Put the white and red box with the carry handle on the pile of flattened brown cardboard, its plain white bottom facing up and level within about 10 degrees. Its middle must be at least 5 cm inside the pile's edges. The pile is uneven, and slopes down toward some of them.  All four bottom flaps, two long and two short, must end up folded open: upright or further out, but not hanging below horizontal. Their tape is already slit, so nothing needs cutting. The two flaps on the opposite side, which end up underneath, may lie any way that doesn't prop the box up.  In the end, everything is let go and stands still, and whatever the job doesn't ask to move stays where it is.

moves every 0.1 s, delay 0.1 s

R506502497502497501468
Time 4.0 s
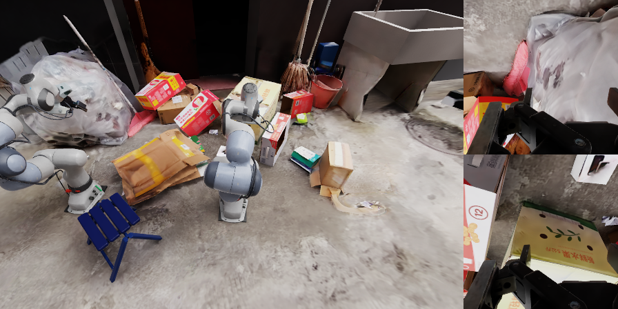C545 R527694515503588547400499508088e505652367 L260691532503586550400502504088e270652381

R513505495503494502468
R529511487508486504469
R543516481513479506484
R554520473518473508500
R558522468521470510500
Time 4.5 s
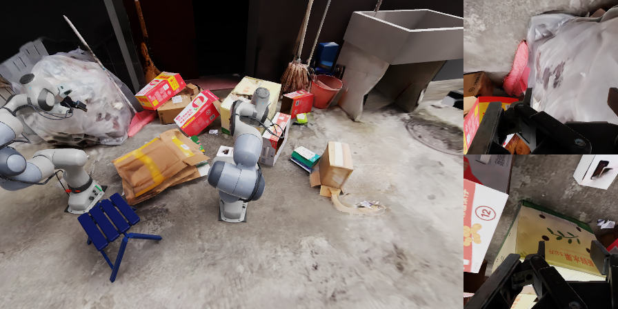C545 R538698512492586550400494494056e508655365 L260691532503586550400502504088e270652381

R556521468523468510500
R553520469523467510500
R553517471522466510500
R558514473521465510500
R560515478520466510500
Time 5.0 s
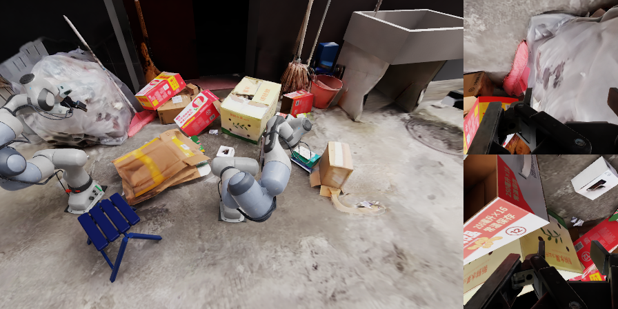C545 R562710499459568561412488454056e524669358 L260691532503586550400502504088e270652381

R560517482519467509500
R551525494518469509500
R542531503517471508500
R530536512516474507500
R522538517515476507500
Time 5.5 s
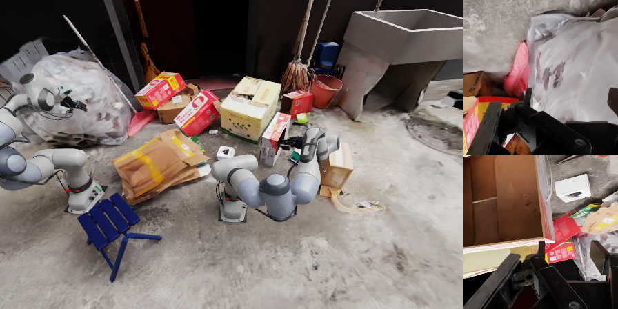C545 R582722493429548551438492422056e552681365 L260691532503586550400502504088e270652381

R515530516512482506500
R511521512510487505500
R508508506507492503500e519522515
R505500500506496501500e508513505
R504496497504498500500
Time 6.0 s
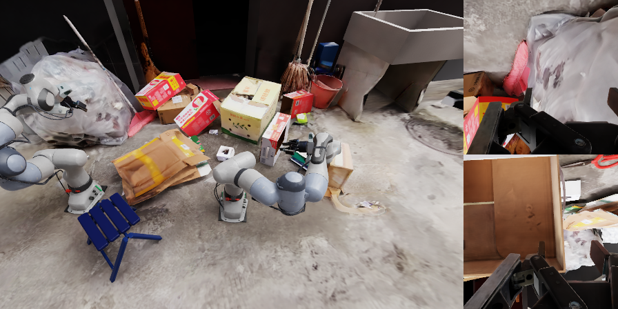C545 R587734498417538541455497411056e569692377 L260691532503586550400502504088e270652381

R502494497503499500500
R500494498
R499494498
R499495499
R499495500
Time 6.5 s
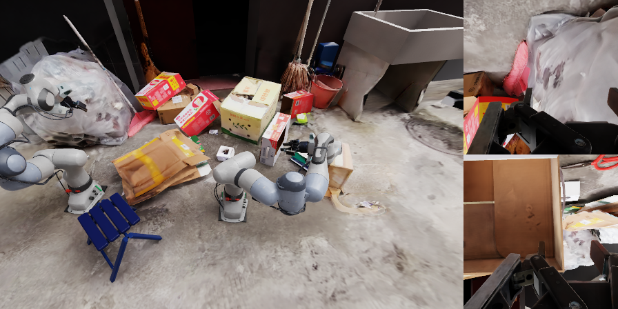C545 R587734497417538541455498410056e570692377 L260691532503586550400502504088e270652381

R500496500
R500497501
R499498501
hold
hold
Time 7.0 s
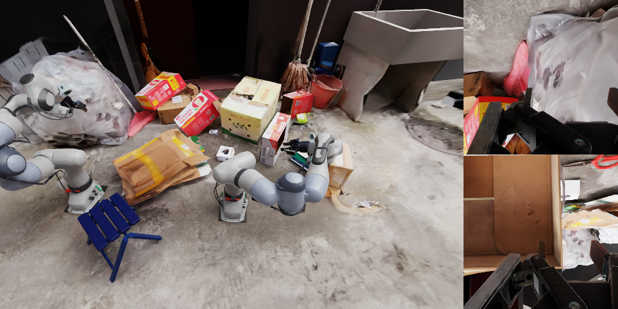C545 R587732497417537541456500410056e570693377 L260691532503586550400502504088e270652381

hold
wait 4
R497502501
R494503503
R486507507
R478510511
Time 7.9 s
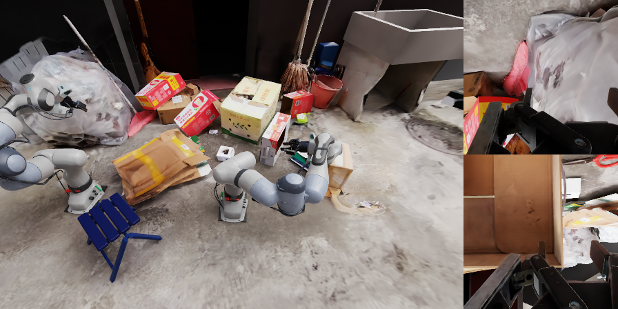C545 R587732497416536541456500410056e570694377 L260691532503586550400502504088e270652381

R470514516e495494495
R465518519e494495494
R467519517
R471518513499503499500
R481515508498503498500
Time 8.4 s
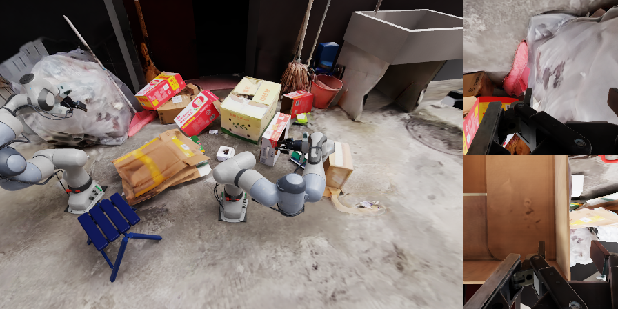C545 R577735503416535540457501410056e570694377 L260691532503586550400502504088e270652381

R488512503498503498500
R494510501498503498460
R497510500498502498460
R497510501498502498460
R497510501498502498460
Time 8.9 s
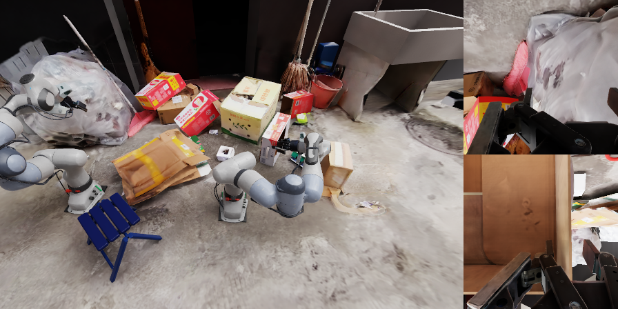C545 R574736504416535541456501410032e569694376 L260691532503586550400502504088e270652381

R497509501498502499476
R497507500498501499485
R499504499498500499495e498490501
R499504499
R499504499
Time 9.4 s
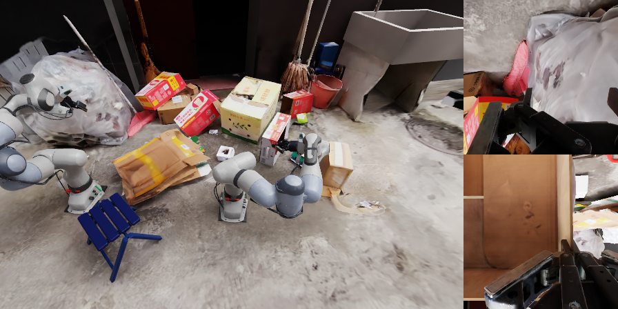C545 R574737504417536542455501411004e568694375 L260691532503586550400502504088e270652381

R499504499
R499504499
R499504499
R499504499
R499504499
R499504499
R499504499
R499504499
R499504499
R499504499
R499504499
R499504499
R499504499
R499504499
R499504499
R499504499
R499504499
R498502497
R497499496
R494494489
R492489482
R486485468499501500496
R482481457
R476481443500503500496
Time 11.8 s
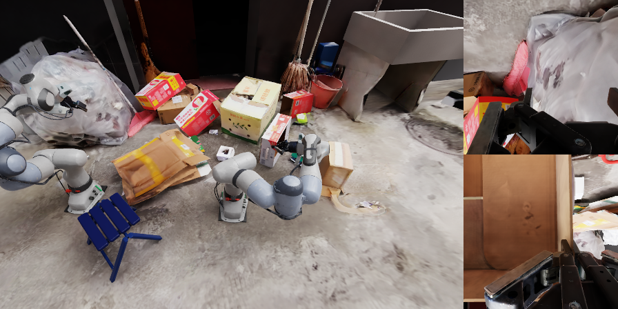C545 R571736499418538543454500411004e561692369 L260691532503586550400502504088e270652381

R473481435501504501496
R471483432501505501496
R470484431502506501496
R470485435502507500496
R471486439503509499496
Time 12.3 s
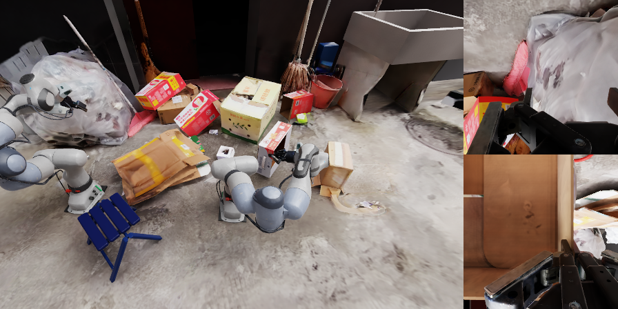C545 R563734476421538548447497415004e538690355 L260691532503586550400502504088e270652381

R472488447503514499496
R472490452503518498496
R474491460504522498496
R475492466504525498496
R481494477504527498496
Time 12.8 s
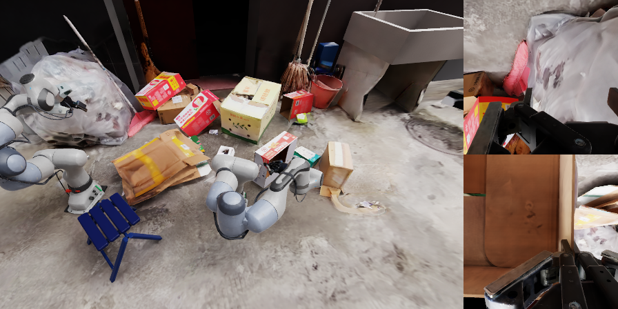C545 R553732457434538565429496430004e499689350 L260691532503586550400502504088e270652381

R487495487503528497496
R494496497503528496496
R500497504502528496496
R503498506502526496496e426507557
R504499506502524496496e435508559
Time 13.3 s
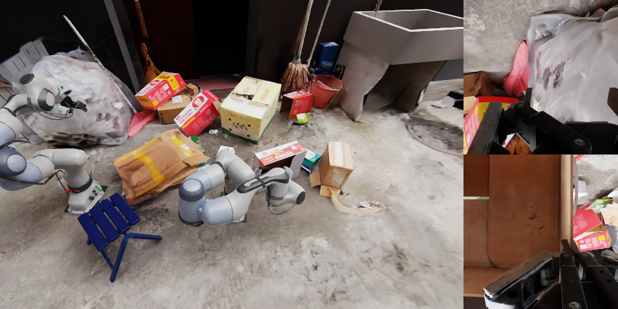C545 R547734452463538585408496461004e459688365 L260691532503586550400502504088e270652381

R505501505502518496496
R505503504501513497496
R506503502501508497496
R507503501502504497496
R506502500502502497496
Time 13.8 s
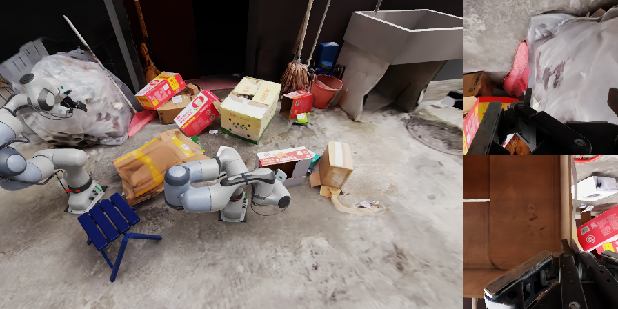C545 R547737453483539591402498483004e442688383 L260691532503586550400502504088e270652381

R503500502502500498496
R501499503502499498496
R500498503502498498496
R500498503502498498496
R500498503502498498496
R500498503502498498496
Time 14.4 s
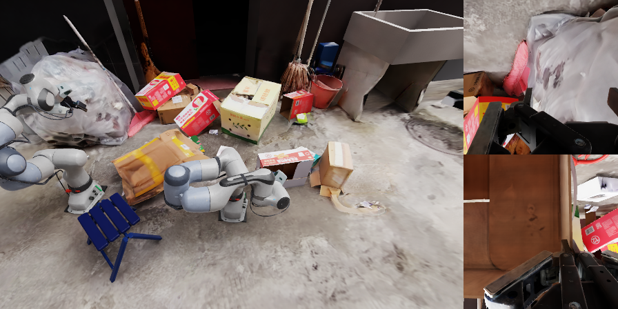C545 R548737453485538591401498484004e442689383 L260691532503586550400502504088e270652381

R500499503501498498496
R499499502
R499499501
hold
hold
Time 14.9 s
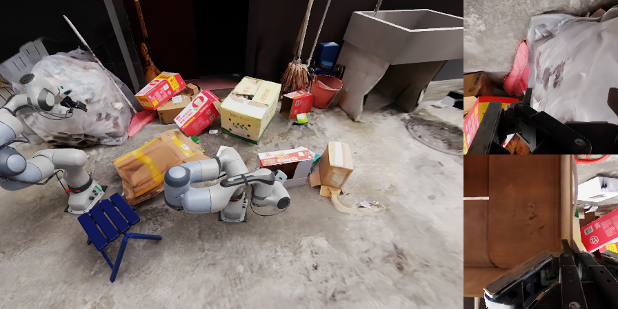C545 R548737454484538591402500483004e442689382 L260691532503586550400502504088e270652381

hold
hold
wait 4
R500499499501500500522
R500499499501500500522
R500499499501500500522
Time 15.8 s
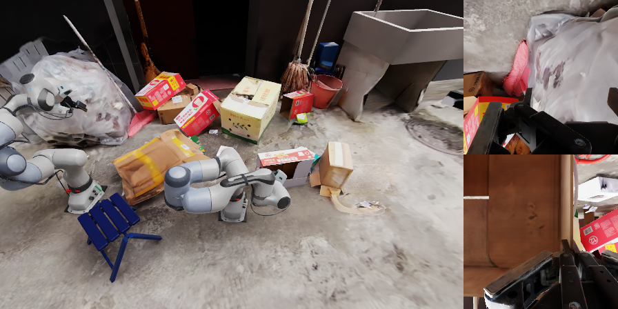C545 R548737454484538591402500482010e442689382 L260691532503586550400502504088e270652381

R500499499500500500511
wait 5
R501499499
R501499499
R502497493
R503495488
R506491474500501501500
R510486461500501503500
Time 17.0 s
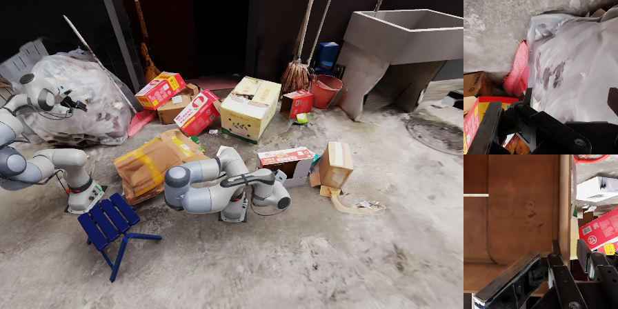C545 R548737453483538591402501482026e443689382 L260691532503586550400502504088e270652381

R520486458499503511474
R529488460497504519474
R540495473495505532475
R547504485493504543490
R555513492491505550500
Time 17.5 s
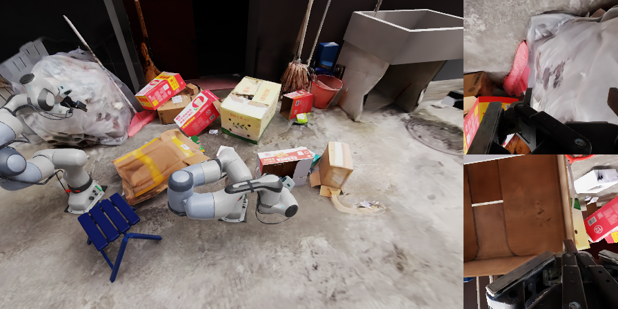C545 R556732442482535592402483488000e451687374 L260691532503586550400502504088e270652381

R559521495489505553500
R560526493487506554500
R561526491486507554500
R561525489485509553500
R562523488485510552500
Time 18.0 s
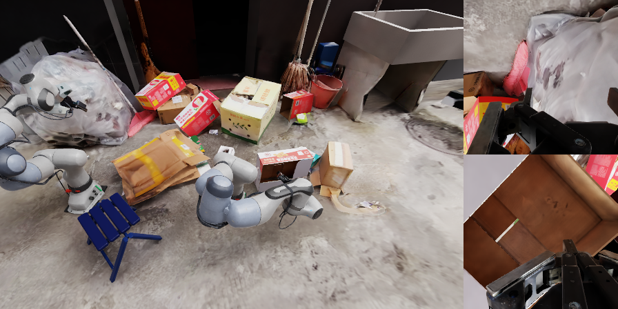C545 R575736445466525591434425495000e490674356 L260691532503586550400502504088e270652381

R559520488485509549500
R556516488487508546500
R545511488489506536500e556495509
R536507488491505526500
R524502488493504515500
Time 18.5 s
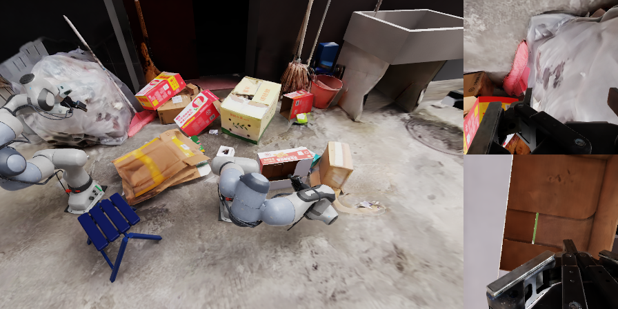C545 R593743445460515591487401511000e520670356 L260691532503586550400502504088e270652381

R516499488496504508500
R511497488497504504500
R509497489497503502500
R509497490498503502500
R509497490498503501500
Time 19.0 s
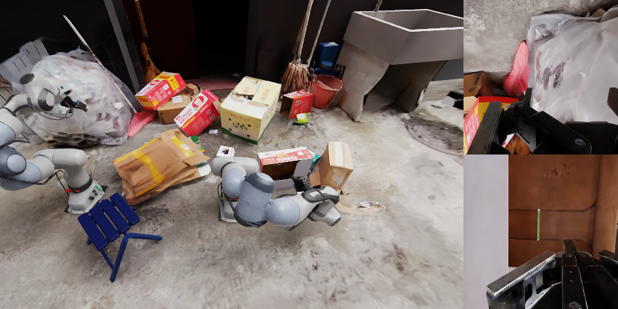C545 R596744444460514591496401513000e524671357 L260691532503586550400502504088e270652381

R507498491498502501500
R504499494
R501500497
hold
R498501501
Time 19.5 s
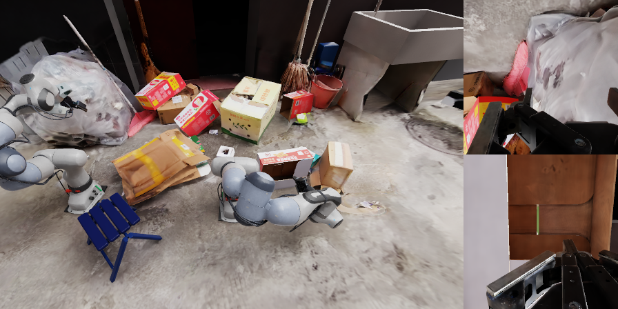C545 R598743442462514592498401515000e524670357 L260691532503586550400502504088e270652381

R499501502
R499501502
R499501503
R499501502
R499501502
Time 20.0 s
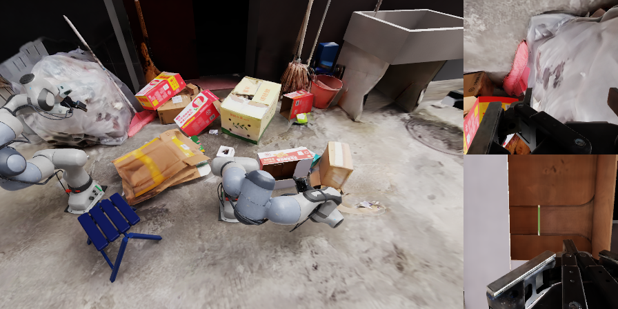C545 R598743442462515591498401516000e525669358 L260691532503586550400502504088e270652381

hold
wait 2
R497502508
R494503514
R487507532
R482511548
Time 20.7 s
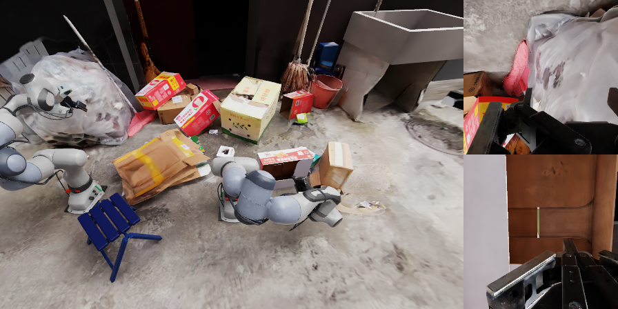C545 R596743444461514591499401515000e525669358 L260691532503586550400502504088e270652381

R475513564499500498500
R471514573
R470513574499499497500
R470512571499499497500
R474510563
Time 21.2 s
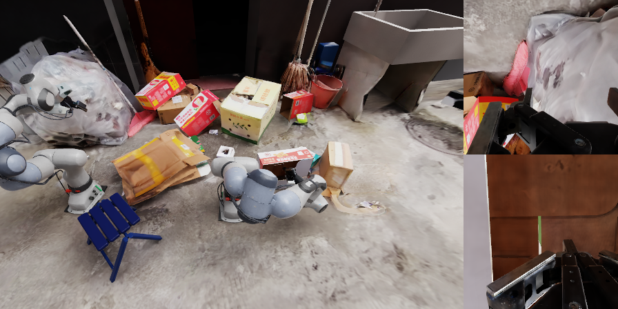C545 R587749467460515591499401516000e528669359 L260691532503586550400502504088e270652381

R479508556e516515498
R483505549e515518496
R487501545502501498500
R492497538504502498500
R496495532504502498500
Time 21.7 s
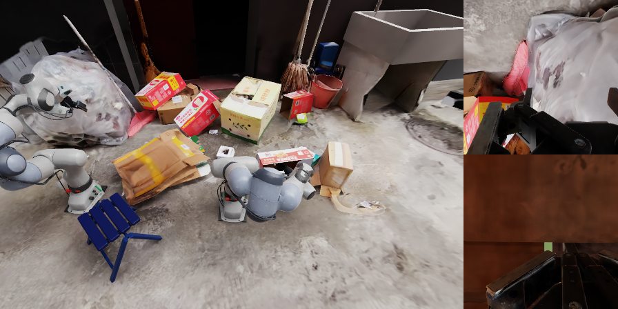C545 R577754486458518589498402519000e535669361 L260691532503586550400502504088e270652381

R504492515505502498500
R511490500505502498500
R524485471504503498500
R534481446504503498500
R544478419504502498500
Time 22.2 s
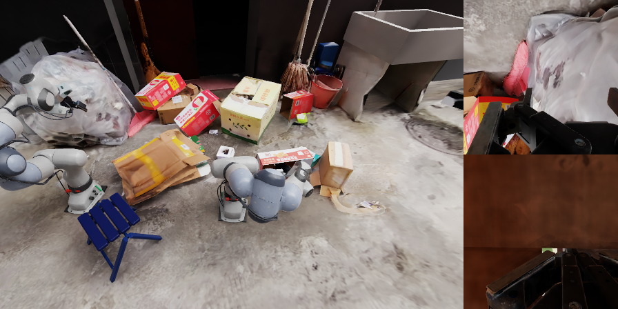C545 R577753487459516590499402518000e535671361 L260691532503586550400502504088e270652381

R549479401501501497500
R546476402497499497500
R541473411493498497500
R531453438486496497500e482472512
R523434461479494496500e479456524
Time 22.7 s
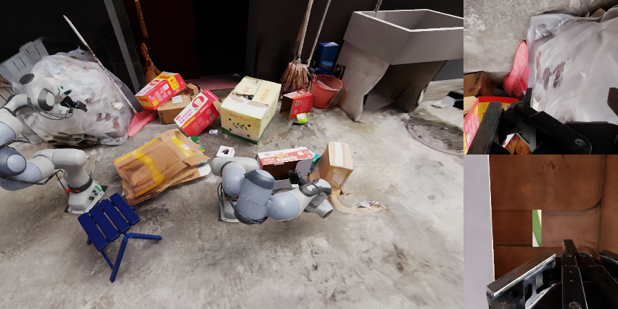C545 R593742454463513592498401514000e523667359 L260691532503586550400502504088e270652381

R510418482471490492500
R500412493466488488500
R485431502465480478500
R475452507466474470500
R466477511469466462500
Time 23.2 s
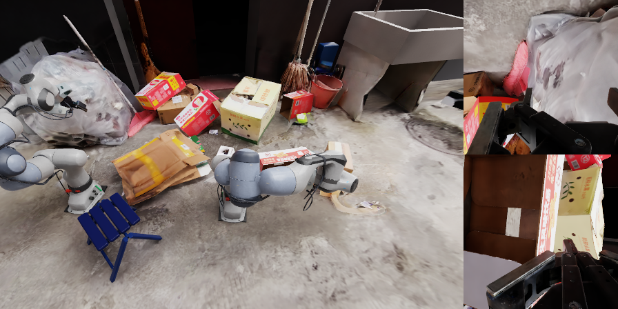C545 R595710451455544577478410538000e514651369 L260691532503586550400502504088e270652381

R461490512474460456500
R457496512478456453500e463506494
R454497513481454452500
R453495515483453451500
R452493517484453450500
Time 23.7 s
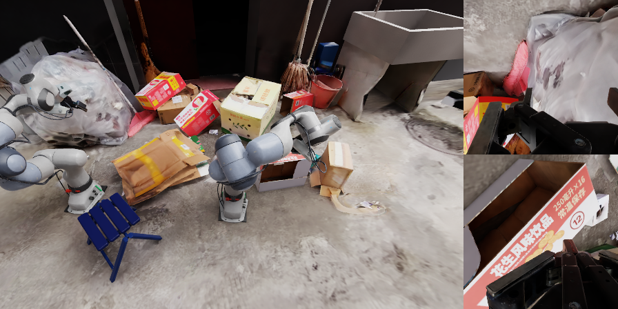C545 R578707461460588527418453532000e505642378 L260691532503586550400502504088e270652381

R449497522482454449536
R445503526480455449536
R441510531476456449535
R440514535473456449523
R440515539472458449510
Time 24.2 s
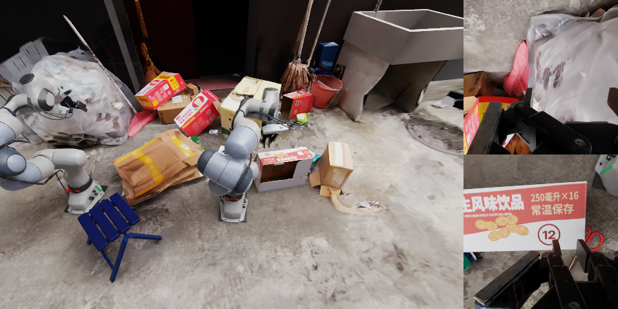C545 R552710472511598485403507476031e497647374 L260691532503586550400502504088e270652381

R441513543472459449500
R452517543473462453500
R461522543474465457500
R481536534477471464500
R495549526481476470500
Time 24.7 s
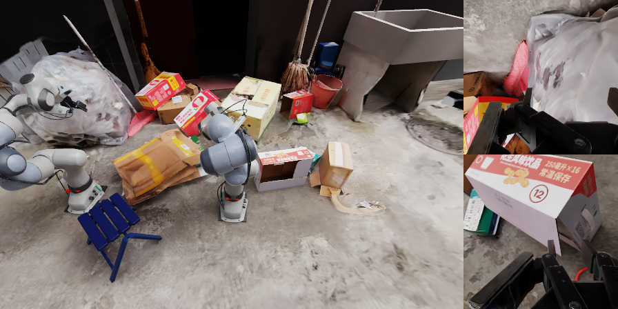C545 R528722482576560476449534421036e499635391 L260691532503586550400502504088e270652381

R508557518486481477500
R514559512489483481500
R513546511494487486500
R509533512497490490500
R504515515501493494500
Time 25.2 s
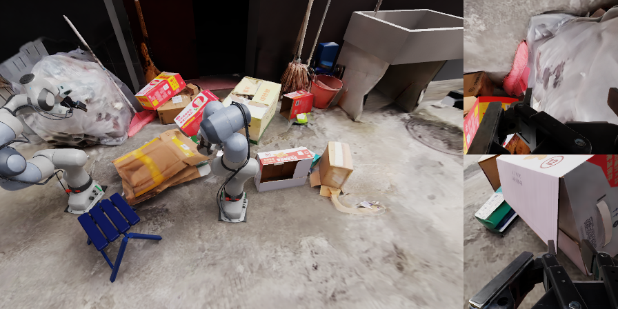C545 R532743482591538482471526408036e496626420 L260691532503586550400502504088e270652381

R502503518504494496500
R500495520506495498500
R499491522507496498500
R499490522507496499500
R499490521507496499500
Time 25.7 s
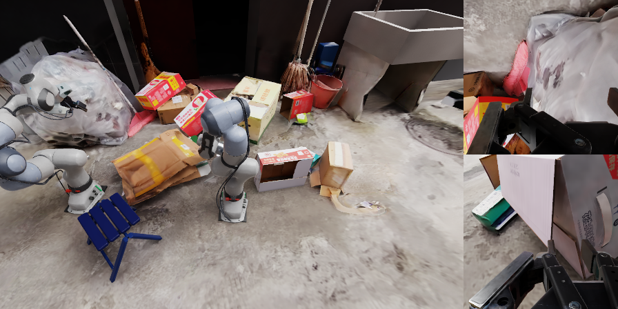C545 R533747481592534483474523406036e496625430 L260691532503586550400502504088e270652381

R499492517506497499500
R500494510504498499500
R501495505
R501497501
R501497500
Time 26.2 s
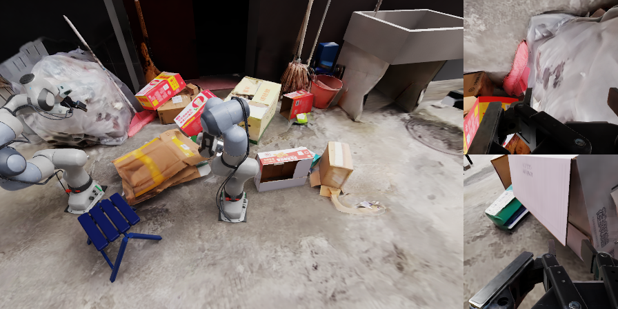C545 R532746486593534487477528407036e496625430 L260691532503586550400502504088e270652381

R501498499
R501499498
R502500498
R502501497
R502501497
